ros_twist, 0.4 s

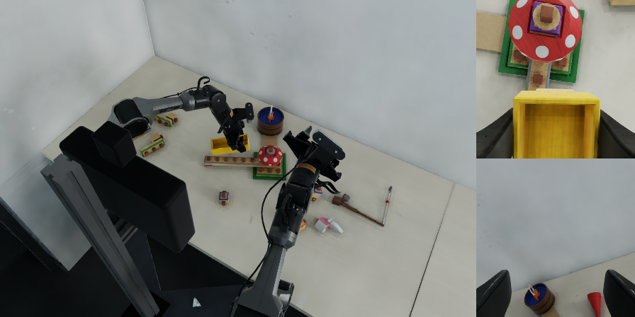R 294 -243 427, 96 16 -22, 4 -88 -47, 69. L 380 38 154, 17 -35 -92, -82 -57 7, 52. Camera -346 -411 1176, 51 33 -79, 53 -85 -1

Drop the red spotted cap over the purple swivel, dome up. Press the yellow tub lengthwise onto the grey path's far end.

right_twist: {linear: {x: -0.021, y: 0.005, z: -0.033}, angular: {x: -0.34, y: 0.27, z: 0.14}}
right_gripper: {position: 0.070}
left_twist: {linear: {x: -0.007, y: 0.057, z: -0.094}, angular: {x: 0.27, y: 0.02, z: -0.20}}
left_gripper: {position: 0.011}
